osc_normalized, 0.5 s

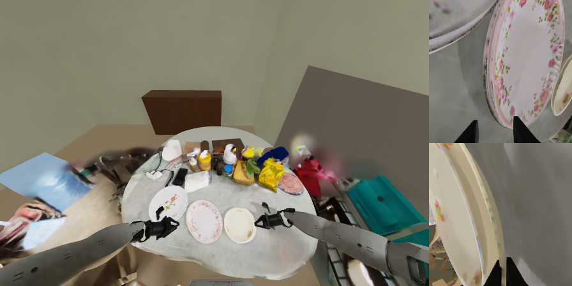R 401 -194 25, -1 81 -58, 0 -58 -81, 4. L 372 275 88, 30 -66 -69, 29 -62 73, 26. Base. Camera 155 59 880, 77 0 -64, 1 -100 0

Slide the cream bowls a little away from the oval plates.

[0.015, -0.131, 0.002, -0.030, -0.008, 0.000, 1.00, 0.024, 0.012, 0.016, 0.008, -0.009, -0.003, 0.42, 0.000, 0.000, 0.000]
